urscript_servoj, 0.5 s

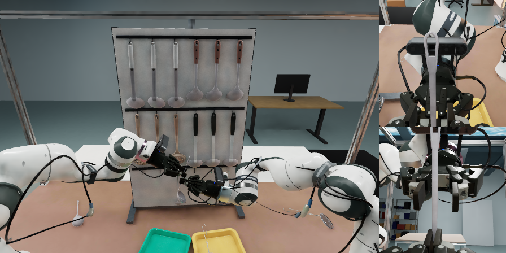R joints 8 10 30 -126 126 104 -148, 408 44 449, -2 95 31, 100 2 0, 6. L joints -50 -12 9 -120 -60 134 83, 410 36 496, 1 -85 -53, -100 -1 0, 37. Camera -394 -2 1057, 92 1 -38, 2 -100 0
servoj([0.1413, 0.1827, 0.5289, -2.1935, 2.2048, 1.8184, -2.5775]) # right
rq_move(238) # right
servoj([-0.8688, -0.2016, 0.1569, -2.0866, -1.0425, 2.3430, 1.4441]) # left
rq_move(149) # left

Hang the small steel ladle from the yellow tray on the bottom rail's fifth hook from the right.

servoj([0.1413, 0.1827, 0.5282, -2.1939, 2.2043, 1.8166, -2.5770]) # right
rq_move(243) # right
servoj([-0.8699, -0.2044, 0.1570, -2.0892, -1.0425, 2.3411, 1.4444]) # left
rq_move(255) # left
